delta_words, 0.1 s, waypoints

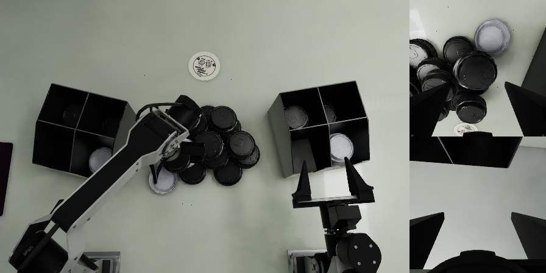R 272 649 94, -7 4 100, -99 8 -7, 88. L -77 733 132, 2 100 4, -100 1 10, 88. Camera 856, 1 97 23, 100 -1 0

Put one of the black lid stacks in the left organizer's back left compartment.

L right 2 down 12 away 2 tipnear 2 ccw 1 tipleft 1
